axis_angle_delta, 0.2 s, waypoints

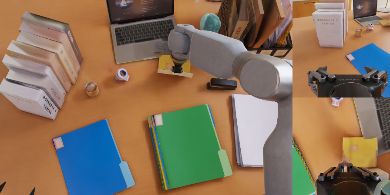R 634 -161 139, 18 -6 -98, 93 -31 19, 8. L 304 465 169, 76 -30 -57, -37 -93 -2, 102. Camera 107 72 1251, 36 -8 -93, -21 -98 0

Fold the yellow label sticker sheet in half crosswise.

right position: 4.8 -1.4 1.6; rotation: -0.29 -0.96 0.00 6.2; gripper: 0.0
left gripper: 10.1
